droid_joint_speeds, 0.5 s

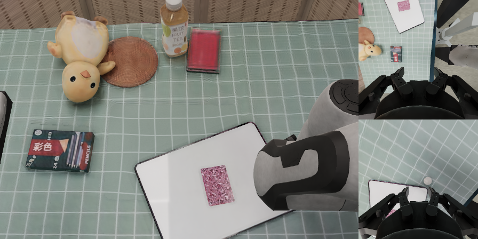R joints 12 10 -13 -152 3 163 11, 425 -261 53, 2 -2 -100, -86 -51 -1, 56. L joints 0 -41 1 -154 0 113 45, 327 255 310, 0 -1 -100, -100 -1 0, 85. Camera 103 -13 867, 50 0 -87, -1 -100 0

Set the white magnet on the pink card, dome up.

[-0.01, 0.02, -0.06, 0.00, 0.07, 0.00, 0.27, 0.34, 0.00, 0.00, 0.00, 0.00, 0.00, 0.00, 0.00, 0.00]
